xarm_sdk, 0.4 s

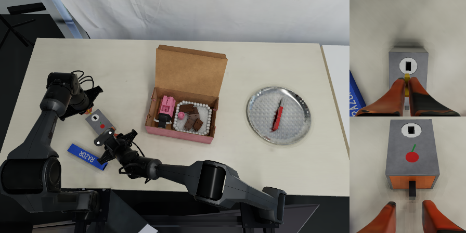R 222 244 57, 52 52 -68, 70 -71 0, 30. L 314 328 136, 8 9 -99, 70 -72 -1, 5. Camera -5 -2 885, 37 1 -93, 2 -100 0
right.set_servo_cartesian([222.5, 244.0, 56.7, -179.7, -47.1, 44.4])
right.set_gripper_position(252)
left.set_servo_cartesian([314.5, 327.7, 135.7, -179.5, -7.2, 44.1])
left.set_gripper_position(42)

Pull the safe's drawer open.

right.set_servo_cartesian([227.1, 242.8, 59.1, -180.1, -47.6, 44.3])
right.set_gripper_position(256)
left.set_servo_cartesian([312.8, 326.2, 128.7, -179.5, -7.9, 44.5])
left.set_gripper_position(0)
